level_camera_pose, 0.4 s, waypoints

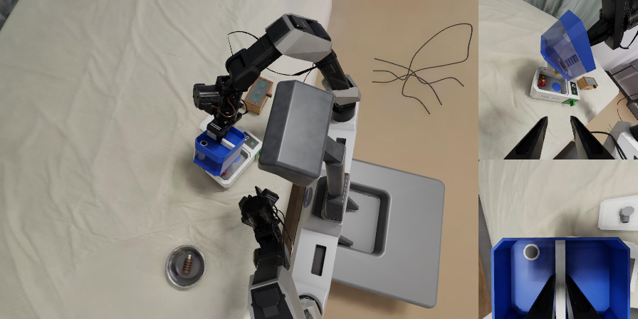R -57 802 309, -22 89 -41, 53 46 71, 10. L 44 831 146, -17 71 69, 57 -50 65, 30. Camera 1051, 0 96 29, 100 0 0
R486701327478589459553546571010 L511708287483571569557450565030

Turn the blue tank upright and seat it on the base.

R489704324495600495564507577000 L521709287477575562563463568030
